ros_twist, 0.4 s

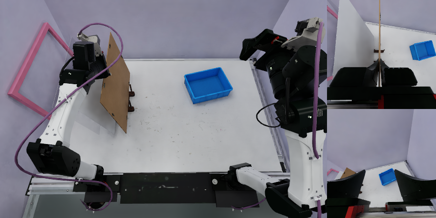R 291 -278 541, 100 -5 2, -4 -95 -30, 93. L 411 251 307, 83 -6 -55, 4 -99 16, 3. Camera -161 11 946, 51 0 -86, -1 -100 0

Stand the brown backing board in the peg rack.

right_twist: {linear: {x: 0.000, y: 0.000, z: 0.000}, angular: {x: 0.00, y: 0.00, z: 0.00}}
right_gripper: {position: 0.093}
left_twist: {linear: {x: -0.001, y: 0.000, z: 0.000}, angular: {x: 0.00, y: 0.00, z: 0.00}}
left_gripper: {position: 0.000}
